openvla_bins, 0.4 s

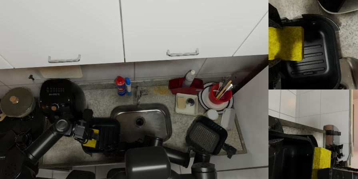R -186 402 1248, -89 27 37, -11 -90 42, 10. L -266 298 1209, 2 38 93, 98 15 -9, 65. Camera 1377, 0 -42 -91

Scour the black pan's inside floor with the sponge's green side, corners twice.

131 126 129 127 124 121 0 112 131 118 135 129 128 144
